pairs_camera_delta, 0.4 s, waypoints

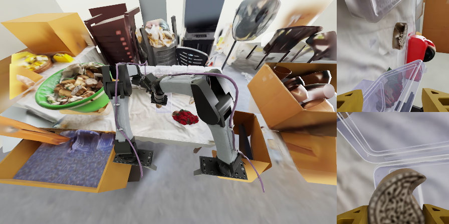R -63 -67 653, -10 21 97, 98 20 6, 41. L -66 -168 691, 92 26 28, 38 -51 -77, 48. Camera 569, -5 -58 -81

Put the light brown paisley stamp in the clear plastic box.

R: position x=+6 y=+13 z=+19 rotation rx=-0.6 ry=+0.3 rz=-0.3 grip=-10 | L: position x=+0 y=+0 z=+0 rotation rx=-0.1 ry=+0.1 rz=-0.1 grip=+1
